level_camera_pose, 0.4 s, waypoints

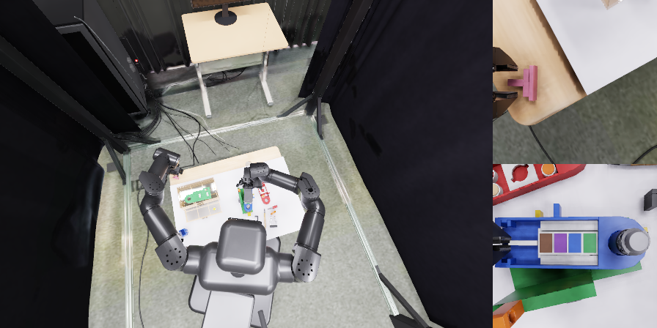R 34 1208 341, 0 100 0, -100 0 2, 0. L -454 1267 451, 0 100 0, -97 0 25, 22. Camera 1294, 2 92 38, 100 -2 0
R508802335500600500400500502000 L386817363500600500403500525022

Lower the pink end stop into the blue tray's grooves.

L386818362500600500403500525021
